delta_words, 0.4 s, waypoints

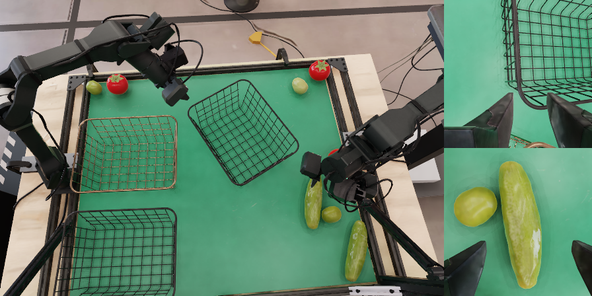R 271 753 187, -18 95 -24, -94 -9 34, 66. L -114 691 440, 54 83 -12, 44 -40 -81, 25. Camera 867, -1 93 37, 100 1 0

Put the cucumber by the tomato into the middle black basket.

R down 21 near 1 tipaway 6 ccw 8 tipright 8 close 1 L right 12 down 1 away 15 tipnear 5 tipleft 9 close 1
